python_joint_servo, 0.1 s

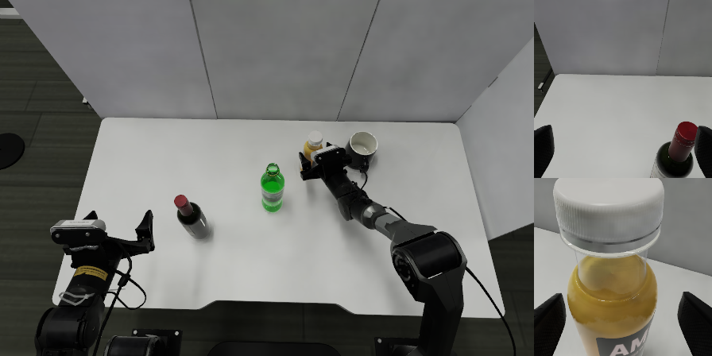R joints 24 125 -67 0 -29 -2, 521 -87 115, 85 37 -37, 40 -92 0, 78. L joints 1 35 -40 4 35 -4, 238 318 334, 89 6 -46, 6 -100 -2, 100. Camera 56 21 942, 42 3 -91, 4 -100 -1
right.servo_j([0.417, 2.185, -1.172, 0.000, -0.514, -0.035])
right.gripper.move(0.078)
left.servo_j([0.022, 0.613, -0.704, 0.065, 0.618, -0.068])
left.gripper.move(0.100)

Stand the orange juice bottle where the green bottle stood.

right.servo_j([0.423, 2.217, -1.217, 0.001, -0.501, -0.043])
right.gripper.move(0.072)
left.gripper.move(0.101)
